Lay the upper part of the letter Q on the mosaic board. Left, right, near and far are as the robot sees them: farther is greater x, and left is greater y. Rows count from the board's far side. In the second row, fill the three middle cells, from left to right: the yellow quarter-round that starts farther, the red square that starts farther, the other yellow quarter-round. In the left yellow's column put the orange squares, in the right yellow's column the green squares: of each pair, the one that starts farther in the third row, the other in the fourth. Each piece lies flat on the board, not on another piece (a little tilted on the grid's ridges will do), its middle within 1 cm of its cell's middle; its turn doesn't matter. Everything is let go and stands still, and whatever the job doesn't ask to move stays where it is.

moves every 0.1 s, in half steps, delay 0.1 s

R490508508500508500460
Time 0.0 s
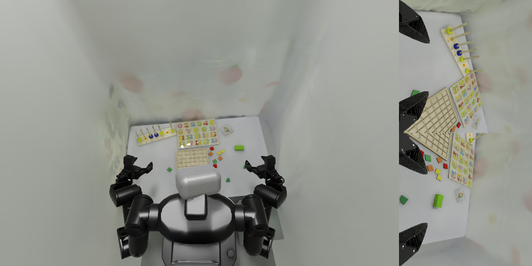C561 R576804376477557579596502527093e563796258 L413808376525560576595500469093e417795257

R483518517498516500460
R463528528496522500460
R456532536496526500468e453510524
R444534541496526502483e463508526
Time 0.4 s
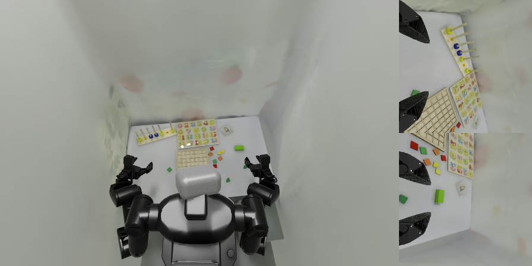C561 R574809380490559580599501512051e557798260 L413808376525560576595500469093e417795257

R446534539494528502491
R448536538492528502500
R452538538492528500500
R456542538490530500500
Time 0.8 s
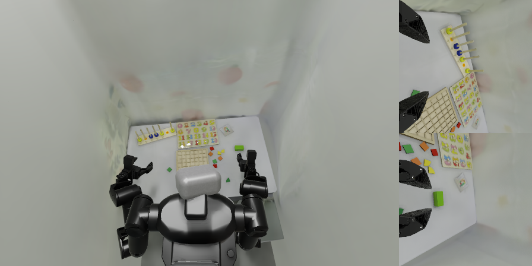C561 R565816387507562578600501491039e552799267 L413808376525560576595500469093e417795257

R454546538488532503500
R452550540486534505500
R452554540484534507500e501504566
R450554538482532507500e501500568
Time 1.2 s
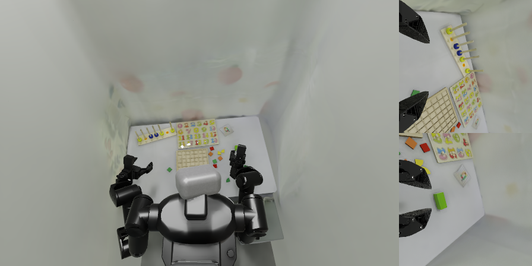C561 R558824394522568570595501468039e552800275 L413808376525560576595500469093e417795257

R454550536484526505500
R454546536486524507500
R454548534486526509500e497492568
R458550534486524509500
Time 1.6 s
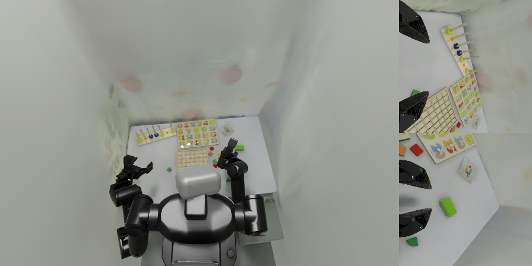C561 R550834401533576556585501448039e550800289 L413808376525560576595500469093e417795257

R461550532484522507500
R475528519490514504500e510488548
R479524519494510504500
R485532517492514504500
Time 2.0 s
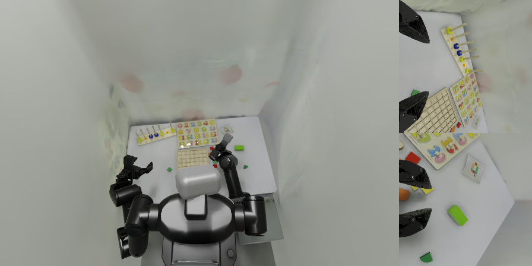C561 R544843406536582544577501436039e550797300 L413808376525560576595500469093e417795257

R479534515492512506500
R486518511496506504500
R490516506496504502500
R490518506496504502500e519492523
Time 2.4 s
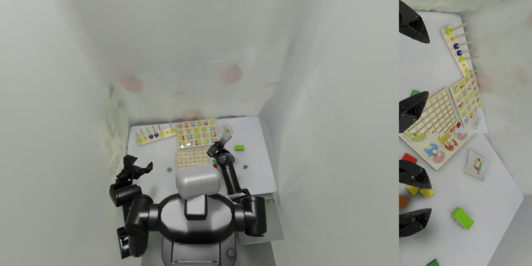C561 R541848409536585538572500431039e548796305 L413808376525560576595500469093e417795257

R490518506498504502500e523490523
R498514506498504500500
R496510504
R496510504
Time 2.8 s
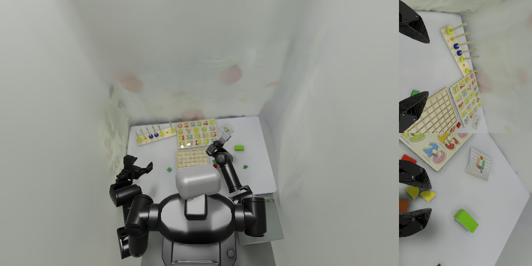C561 R540851410536586536570500428039e551794308 L413808376525560576595500469093e417795257

R496510502e523494513
R496512500e529492517
R502510502500500498500
R498506502
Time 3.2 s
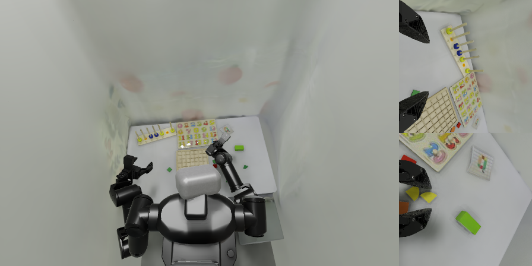C561 R539854410536587535569501428039e554793310 L413808376525560576595500469093e417795257

hold
Re508496508
Re508496508
hold
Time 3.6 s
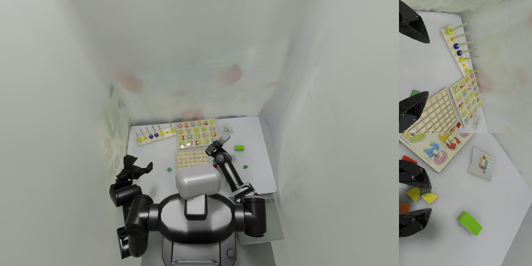C561 R539854410535587535569501428039e555793311 L413808376525560576595500469093e417795257

hold
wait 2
R500518502
R502534504
R502532500
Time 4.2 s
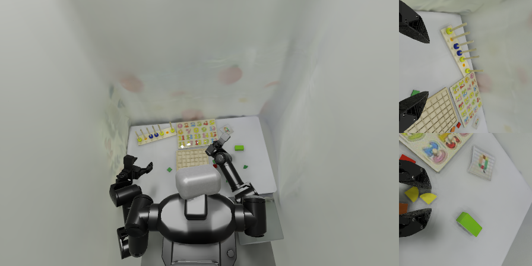C561 R539856411536587535569501428039e555793312 L413808376525560576595500469093e417795257

R498520500
R496508500500500500471e517492513
R498502500500500500471e523490515
R500502500498498498478
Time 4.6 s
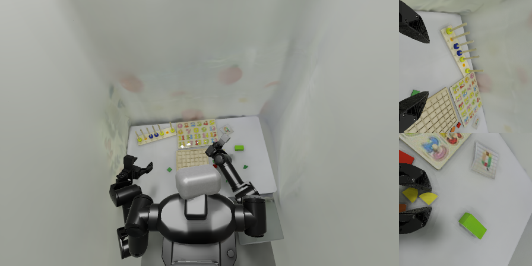C561 R539860411535587535568501427033e556792313 L413808376525560576595500469093e417795257

R500502498498498500487
R494488498500496500487
R490474496500492500487
R470464497500478500490e532492506
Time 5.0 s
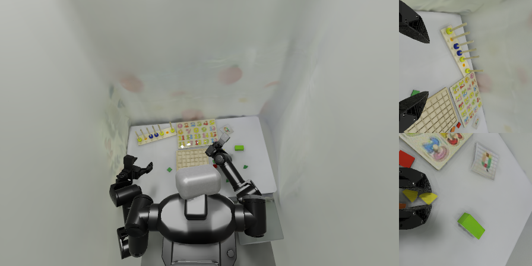C561 R539858411535587535570500429023e558791314 L413808376525560576595500469093e417795257

R456462496500468500490e540490508
R450464496502462500490
R446472497502462500490
R448480494500462500490
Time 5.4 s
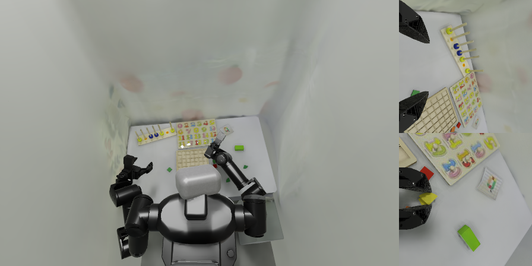C561 R530852409527587542584500446023e564790315 L413808376525560576595500469093e417795257

R446482497500462500490
R450484498502462500490
R448488496502462500490
R450490494500462500490
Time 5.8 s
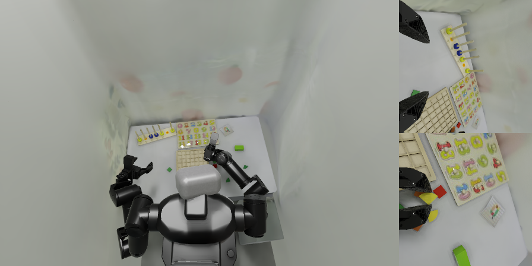C561 R520849409516587547595500468023e567788316 L413808376525560576595500469093e417795257

R448490494500462500490
R450490496502462500490
R450494494500462500490
R450496494500464500490
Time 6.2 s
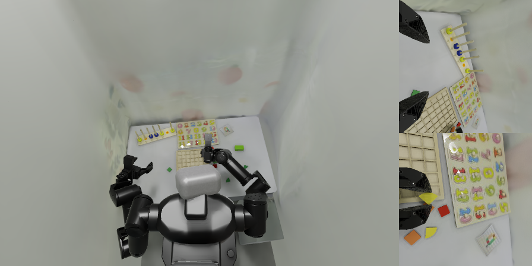C561 R508848407500587549600500499023e570785320 L413808376525560576595500469093e417795257

R450496496500464500490
R452500494500462498490
R454500496502462498490
R454500496502462500490
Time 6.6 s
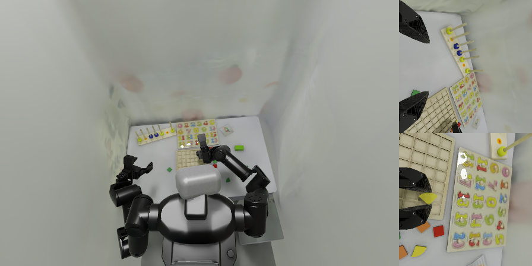C561 R497848405486587547596501527023e569781326 L413808376525560576595500469093e417795257

R452502494500462500490
R454506496500464498490
R452506496502464498490
R452510494502464498490
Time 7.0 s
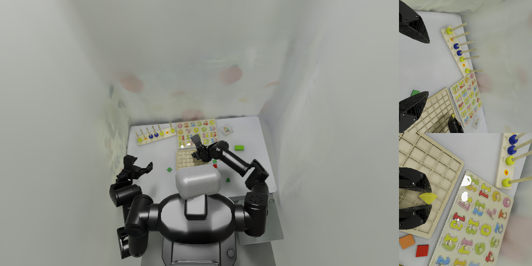C561 R486849404473587542586501552023e568776332 L413808376525560576595500469093e417795257

R460512496500470498490
R472510497500478498490
R480510499500482500490
R482512497500484500490
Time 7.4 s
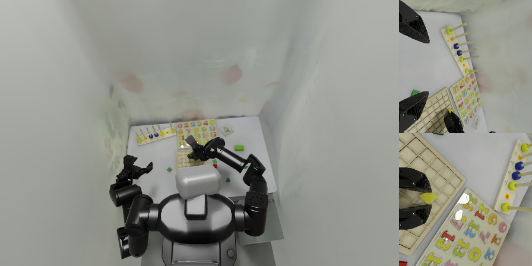C561 R479851403466587536573501568023e564772336 L413808376525560576595500469093e417795257

R486510499502488498490
R486508499502492500490
R490504498500494500490
R496506498
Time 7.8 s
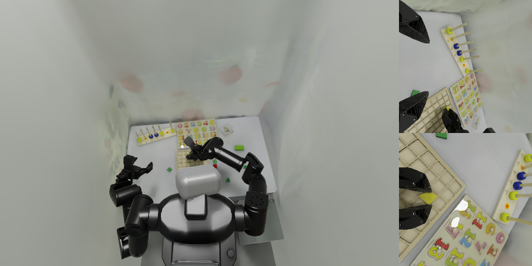C561 R476853402463587534568501573023e563770338 L413808376525560576595500469093e417795257

R496508500500496500490
R496512500
R496512500500496500490
R496506500
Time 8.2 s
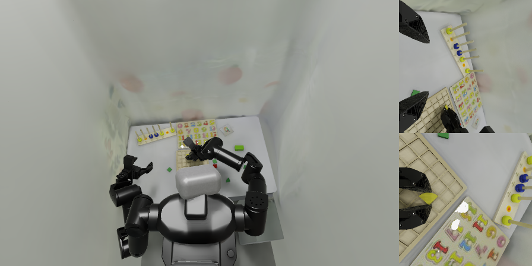C561 R475855402462587532566501575023e562770338 L413808376525560576595500469093e417795257

hold
hold
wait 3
R498504500500504500504
R500510502
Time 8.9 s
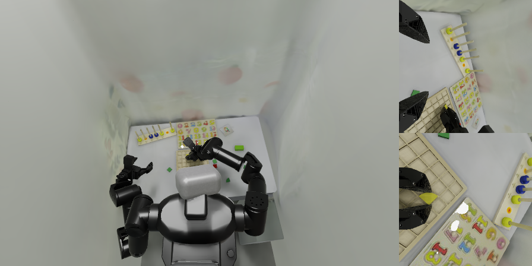C561 R475856402462587532566500575023e562770338 L413808376525560576595500469093e417795257

R498512500500504500507
R502510500
R500504496498500500514
R502502500500500500514
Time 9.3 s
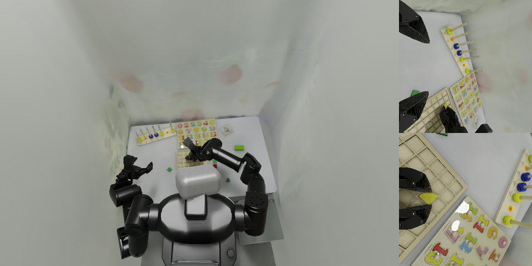C561 R474857402463587533567500574024e561771338 L413808376525560576595500469093e417795257

R502500500500500500511
R500500500500500500505
hold
hold
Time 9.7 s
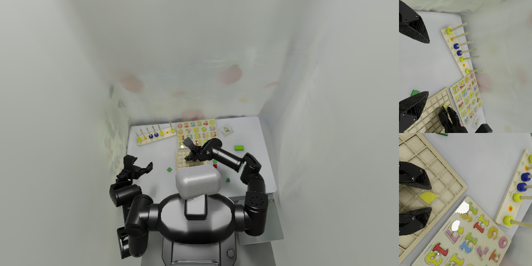C561 R474857402463587533567500574036e561771338 L413808376525560576595500469093e417795257

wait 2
R506486502
R510472504500504500500
R527460515502510500500
R543458518500514502500
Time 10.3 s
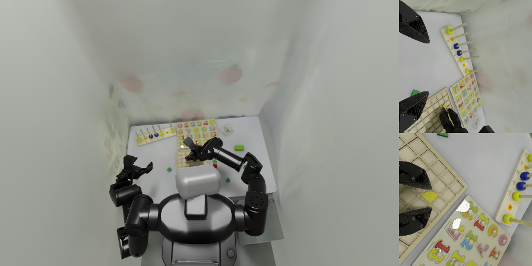C561 R476855402464587533568500573036e562771338 L413808376525560576595500469093e417795257

R555468521500518502500
R559476521500520500500
R561486519500520500500
R561488521500520502500
